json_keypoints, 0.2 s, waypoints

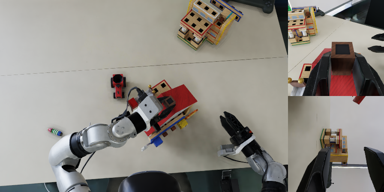R 255 -258 116, 86 51 -2, 2 1 100, 44. L 284 -75 220, 50 -83 -27, -86 -51 0, 24. Camera 69 12 950, 31 -2 -95, -8 -100 0
{"right": {"points": [151.6, -318.3, 117.8, 254.6, -257.8, 83.7, 255.6, -257.3, 147.6]}, "left": {"points": [224.1, 23.7, 251.8, 264.8, -86.7, 219.8, 302.4, -64.2, 219.8]}}

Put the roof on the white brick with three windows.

{"right": {"points": [151.3, -317.8, 118.5, 254.4, -257.6, 84.2, 255.4, -257.0, 148.2]}, "left": {"points": [222.7, 23.8, 251.1, 256.9, -90.0, 218.0, 306.2, -60.6, 217.6]}}
